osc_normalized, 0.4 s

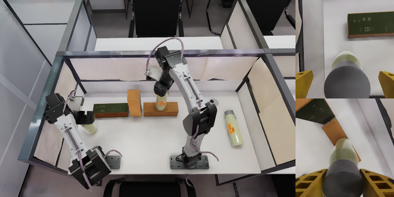R 306 -90 251, 11 14 -98, 86 -51 2, 45. L 186 318 182, 40 -1 -92, -1 -100 1, 93. Camera -190 -33 992, 51 2 -86, 0 -100 -2

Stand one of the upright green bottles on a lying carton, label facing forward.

[0.000, 0.000, 0.000, 0.000, 0.000, 0.000, 1.00, 0.001, 0.002, 0.000, 0.000, 0.000, 0.000, -0.99]
